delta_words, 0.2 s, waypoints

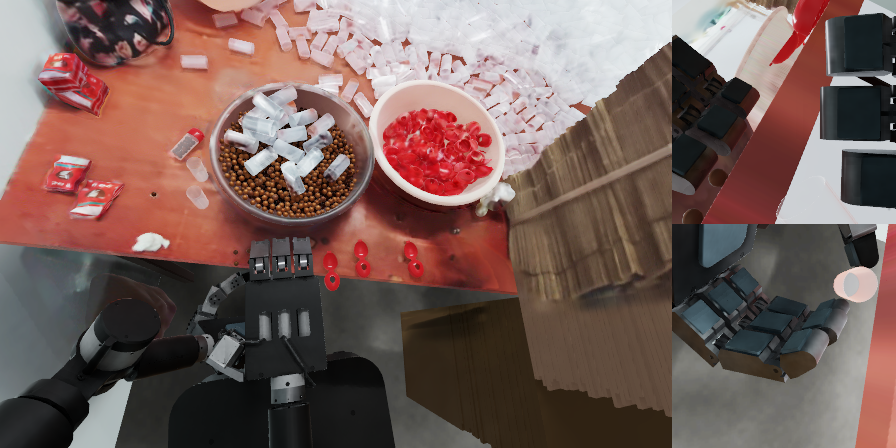R -61 556 30, -11 99 -9, -53 -13 -84, 114, tips -113 -41 144, -161 -173 131, -136 -196 131, -110 -215 122. L -61 636 96, 36 -36 86, 91 32 -25, 22, tips -110 68 130, -102 104 125, -71 113 124, -48 131 116. Camera 585, 13 94 32, 99 -13 0

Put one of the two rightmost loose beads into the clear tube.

R left 1 down 8 away 12 tipnear 1 cw 1t501500500i501501500m501501500r501501500 L right 0 tipaway 0 close 1t500500500i500500500m500500500r500500500
